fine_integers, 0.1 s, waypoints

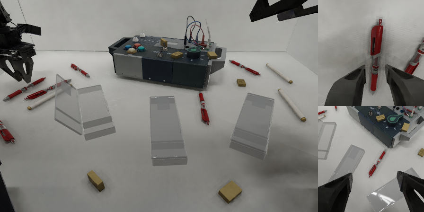R 212 -163 255, 60 41 -69, 49 -87 -9, 68. L 418 428 44, 0 0 -100, -32 -95 0, 27. Camera -104 13 312, 81 0 -59, -1 -100 0
21166,-16336,25491,-25841,-6194,-10592,6840,41813,42817,4405,30961,-5124,15,2687

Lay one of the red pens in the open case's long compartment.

21182,-16327,25524,-25834,-6189,-10601,6840,41313,42732,2666,30870,-5571,123,2739
